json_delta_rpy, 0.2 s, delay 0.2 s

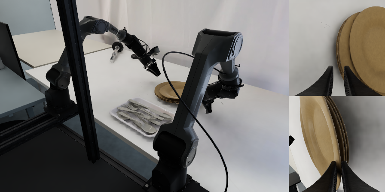R 406 -132 65, 29 74 -61, -24 -56 -80, 7. L 488 144 77, 26 -66 -71, -42 -74 53, 14. Camera -320 -487 510, 65 58 -49, 67 -74 0

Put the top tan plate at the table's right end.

{"right": {"position": {"x": -9.9, "y": -19.6, "z": 38.9}, "rotation": {"roll": 1.9, "pitch": -0.9, "yaw": -3.1}, "grip": 0.00}}
